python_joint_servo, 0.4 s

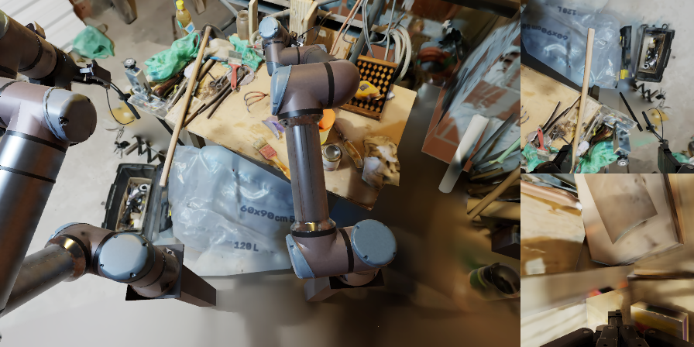R joints 94 -30 61 -153 -115 -53, 914 -210 38, 52 -37 -77, -59 49 -64, 0. L joints 73 -126 112 -102 -82 -15, 372 371 426, 47 1 -88, 0 100 1, 87. Camera -177 -30 962, 47 -1 -89, -5 -100 -2
right.servo_j([1.649, -0.523, 1.060, -2.665, -2.004, -0.928])
right.gripper.move(0.000)
left.servo_j([1.276, -2.199, 1.959, -1.783, -1.423, -0.255])
left.gripper.move(0.087)

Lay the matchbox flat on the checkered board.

right.servo_j([1.663, -0.563, 1.101, -2.666, -2.011, -0.914])
left.gripper.move(0.088)
